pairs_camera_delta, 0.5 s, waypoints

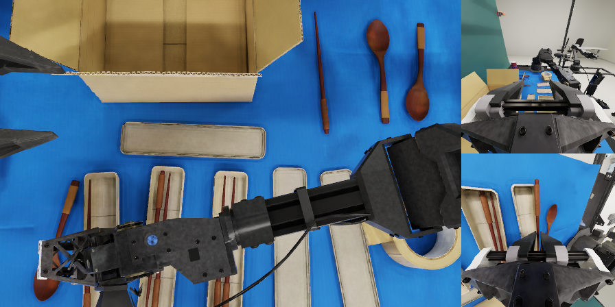R -201 151 605, -50 26 82, -86 -9 -50, 5. L -174 -50 399, 100 3 3, -2 97 -25, 61. Camera 681, 2 -21 -98

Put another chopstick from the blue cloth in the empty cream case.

R: position x=-1 y=-5 z=+27 rotation rx=+0.2 ry=+1.3 rz=-0.1 grip=-5 | L: position x=+0 y=+0 z=+0 rotation rx=-0.1 ry=+0.0 rz=+0.0
